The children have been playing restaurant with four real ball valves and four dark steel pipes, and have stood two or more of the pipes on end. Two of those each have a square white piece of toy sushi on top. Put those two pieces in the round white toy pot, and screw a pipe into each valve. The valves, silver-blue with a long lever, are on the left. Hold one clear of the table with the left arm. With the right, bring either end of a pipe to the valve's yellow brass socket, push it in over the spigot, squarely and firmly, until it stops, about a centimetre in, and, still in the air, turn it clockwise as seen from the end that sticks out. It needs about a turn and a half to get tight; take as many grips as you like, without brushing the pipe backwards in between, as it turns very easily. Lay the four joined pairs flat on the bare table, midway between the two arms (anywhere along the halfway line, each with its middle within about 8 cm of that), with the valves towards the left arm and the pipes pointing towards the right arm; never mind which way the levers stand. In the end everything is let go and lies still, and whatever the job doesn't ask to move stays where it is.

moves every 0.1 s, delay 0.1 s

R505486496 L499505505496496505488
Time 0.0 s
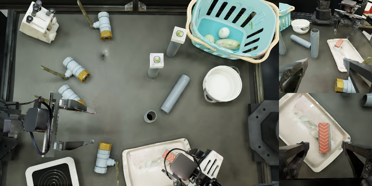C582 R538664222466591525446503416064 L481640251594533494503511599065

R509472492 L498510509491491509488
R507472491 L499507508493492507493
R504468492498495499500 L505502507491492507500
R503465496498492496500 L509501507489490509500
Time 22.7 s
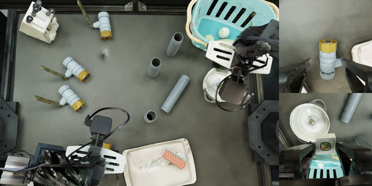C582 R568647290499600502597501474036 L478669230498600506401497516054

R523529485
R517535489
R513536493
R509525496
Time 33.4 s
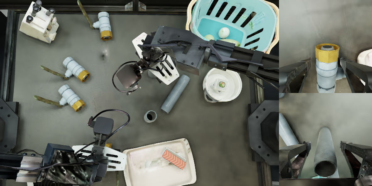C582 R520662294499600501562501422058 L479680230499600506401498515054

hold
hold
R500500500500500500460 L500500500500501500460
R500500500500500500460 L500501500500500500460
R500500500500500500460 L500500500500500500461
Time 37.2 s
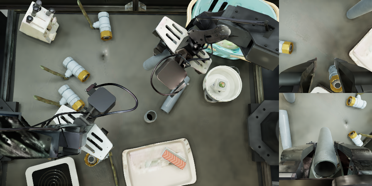C582 R522636293458591500577536447033 L479651249519597513419508558037

L491498478512487499516
L492500479513486499506
L494502480513486498500
L496502480513486498500
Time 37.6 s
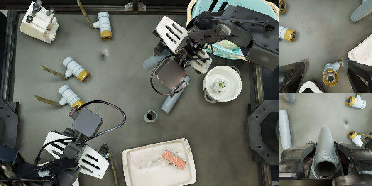C582 R522636293458591500577536447033 L476649241517594530409504542059

L496504482513486498500
L497505483513485498500
L497508485513485499500
L497509485513485498500
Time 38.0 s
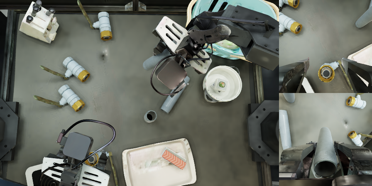C582 R522636293458591500577536447033 L475650236513588546403502523059

L497513487513485498500
L497514488513485498500
L498516491509490499500
L498516494506495500500
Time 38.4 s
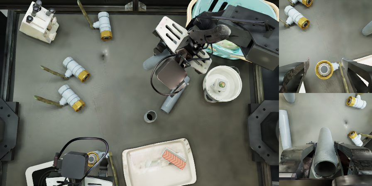C582 R522636293458591500577536447033 L474655232505580560400503504059

L499514495503498500500
L499511496502498500500
L499510495
L499510496502499500500
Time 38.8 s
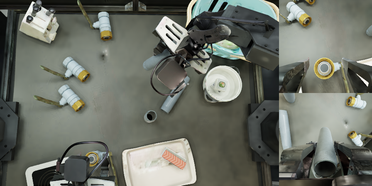C582 R522636293458591500577536447033 L474659231502578562400503501059

L498509496
L499509495502499500500
L499507495
L498504496
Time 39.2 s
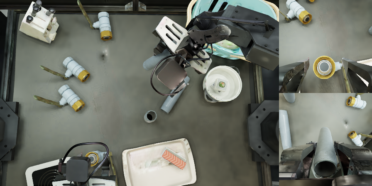C582 R522636293458591500577536447033 L474662231501577563400502499059

L499502497
L499501496
L499501497
L499500496
L499500498
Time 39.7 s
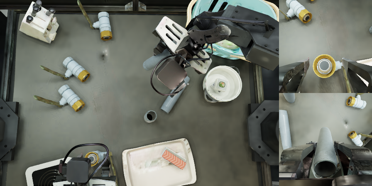C582 R522636293458591500577536447033 L474663230501577564400503499060

hold
hold
hold
L499501500501500500460
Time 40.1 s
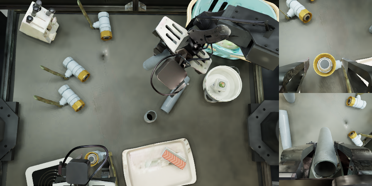C582 R522636293458591500577536447033 L474663230501577564400503499060

L499500500500500500460
L500500499500500500460
L500500500500500500464
L500500500500500500464
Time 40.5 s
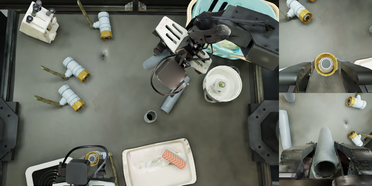C582 R522636293458591500577536447033 L473663230501576565400503499037

L500500500500500500464
L503499505492501500490
L505498510483501501490
L504499514478500501490
L502500518477499500490
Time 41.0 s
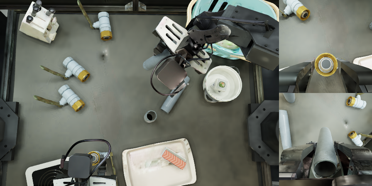C582 R522636293458591500577536447033 L474663230502581558400501501037

L501500517477499500490
L500502517477499501490
L500503517478499501490
L499503516478498501490
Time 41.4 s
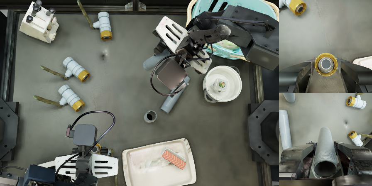C582 R522636293458591500577536447033 L475664236500595530400499501037

L499507519485498501490
L499510524493497500490
L499514525498498500490
L499517526
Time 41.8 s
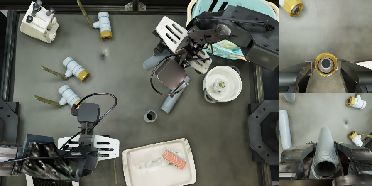C582 R522636293458591500577536447033 L475666241499599515400499501037

L499520523
L499521520
L498517514
L498515511499499501490
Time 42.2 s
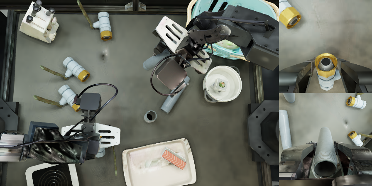C582 R522636293458591500577536447033 L475671247499599515400499500037

L498514509
L498514509
L497512507
L497512506
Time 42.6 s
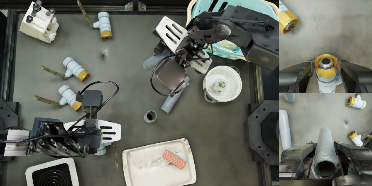C582 R522636293458591500577536447033 L475675249499599514400499500037

L497512506
L497512506
L497510505
L497507505
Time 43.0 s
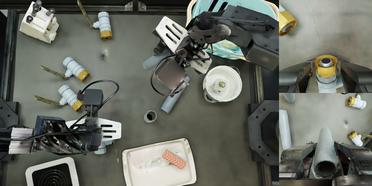C582 R522636293458591500577536447033 L475677250499599514400499500037

L497505504
L497504504
L497504504
L497504504
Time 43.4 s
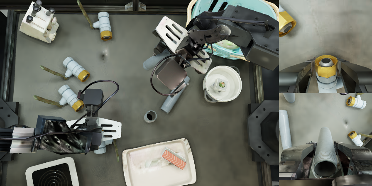C582 R522636293458591500577536447033 L475678251499599514400499500037

L497503503
L497503503
L498501502
L499501501
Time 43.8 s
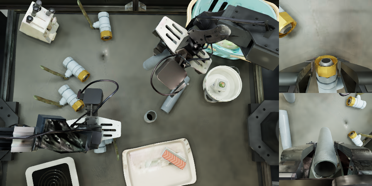C582 R522636293458591500577536447033 L475679251499599514400499499037

hold
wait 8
L500499500500500500518
L500500500500500500518
L500499500500500500514
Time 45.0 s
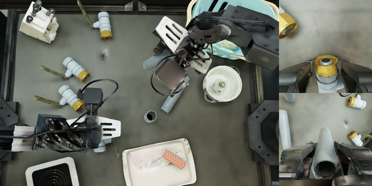C582 R522636293458591500577536447033 L474679251498599514400498499044

L501500499
L501500499
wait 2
L502500494501499500500
L502501490
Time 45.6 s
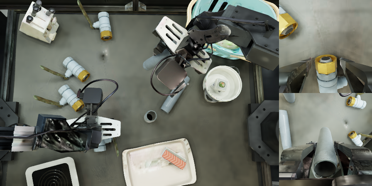C582 R522636293458591500577536447033 L474679251498599514400498499052

L503501488502499500500
L503500490
L504500491
L503500490
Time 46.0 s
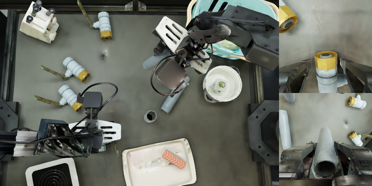C582 R522636293458591500577536447033 L474680249497599515400497497052

L504500489501500499500
L503500488
L503500490
L503499493
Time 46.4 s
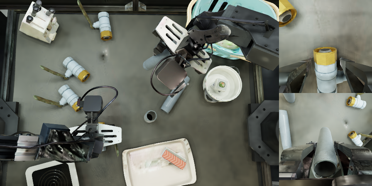C582 R522636293458591500577536447033 L475680247497599516400497497052

L502499496
L503499496
L502499496
L502499496
L501499497
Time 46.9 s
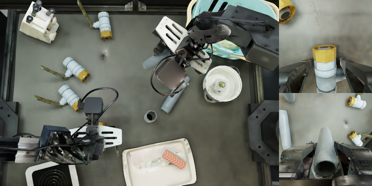C582 R522636293458591500577536447033 L475680246497599516400497497052

hold
hold
hold
L501499500500499500460
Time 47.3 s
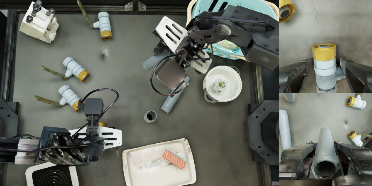C582 R522636293458591500577536447033 L475680245497599517400498497052

L501500500500499500460
L500500500500499499461
L500500499500500500464
L500500500500500500464
